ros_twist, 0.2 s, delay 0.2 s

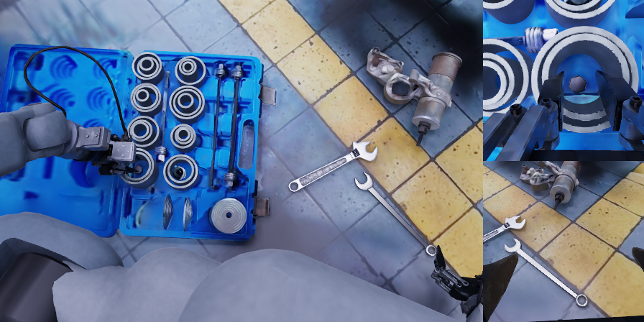R 300 -341 236, 78 20 -59, 26 -97 2, 101. L 218 384 98, 13 -36 -92, -94 -34 0, 28. Camera 94 58 1203, 20 9 -98, 39 -92 0

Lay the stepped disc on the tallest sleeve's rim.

right_twist: {linear: {x: 0.000, y: 0.000, z: 0.000}, angular: {x: 0.00, y: 0.00, z: 0.00}}
right_gripper: {position: 0.101}
left_twist: {linear: {x: -0.017, y: 0.037, z: 0.134}, angular: {x: -0.01, y: 0.00, z: -0.01}}
left_gripper: {position: 0.030}
